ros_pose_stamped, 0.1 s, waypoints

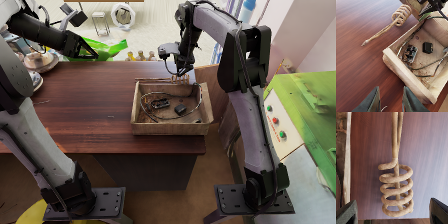R 485 -48 116, 15 22 -96, 98 12 18, 69. L 386 242 245, 31 -67 -67, -68 -65 33, 24. Camera -96 12 550, 62 -2 -78, -2 -100 1
right_pose: {position: {x: 0.4853, y: -0.0480, z: 0.1160}, orientation: {x: -0.650, y: -0.748, z: -0.133, w: 0.018}}
right_gripper: {position: 0.0692}
left_pose: {position: {x: 0.3860, y: 0.2423, z: 0.2449}, orientation: {x: 0.864, y: -0.300, z: 0.282, w: 0.290}}
left_gripper: {position: 0.0242}

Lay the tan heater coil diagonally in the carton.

right_pose: {position: {x: 0.4906, y: -0.0461, z: 0.1174}, orientation: {x: -0.636, y: -0.758, z: -0.143, w: 0.027}}
right_gripper: {position: 0.0704}
left_pose: {position: {x: 0.3903, y: 0.2432, z: 0.2395}, orientation: {x: 0.852, y: -0.310, z: 0.289, w: 0.307}}
left_gripper: {position: 0.0241}
